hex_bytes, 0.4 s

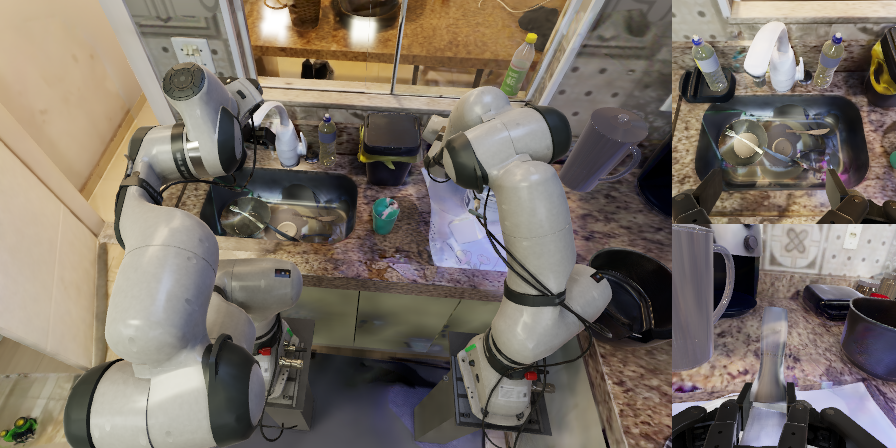R 581 894 797, 89 33 -32, -31 -10 -95, 33. L -218 647 694, 6 85 52, 99 0 -11, 89. Camera 1241, -1 82 57, 100 1 0

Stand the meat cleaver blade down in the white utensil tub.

78D7F682E8008037FEF14800800800800800800000
